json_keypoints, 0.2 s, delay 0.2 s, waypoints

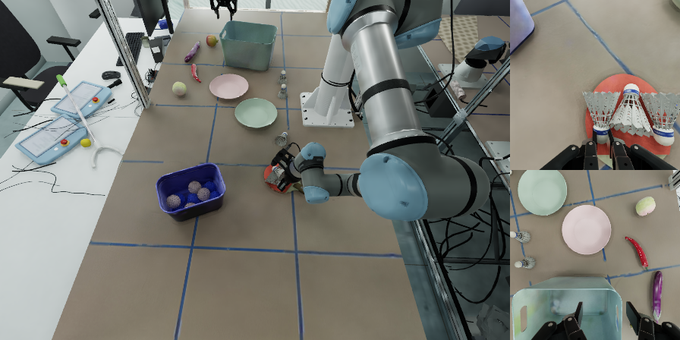R 558 -346 316, 0 -1 -100, 98 -19 0, 70. L 256 521 33, 26 -19 -95, -58 -81 0, 18. Camera 369 1119 988, 0 -58 -82, -100 -2 1
{"right": {"points": [558.0, -345.2, 436.3, 514.0, -337.4, 316.1, 602.7, -355.0, 316.5]}, "left": {"points": [224.7, 543.8, 147.1, 244.3, 505.8, 33.3, 266.7, 537.0, 33.2]}}

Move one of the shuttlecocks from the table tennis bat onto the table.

{"right": {"points": [558.6, -346.4, 436.5, 514.4, -337.7, 316.5, 602.7, -355.4, 316.5]}, "left": {"points": [249.5, 508.5, 207.6, 272.1, 489.6, 90.9, 284.7, 505.1, 92.5]}}
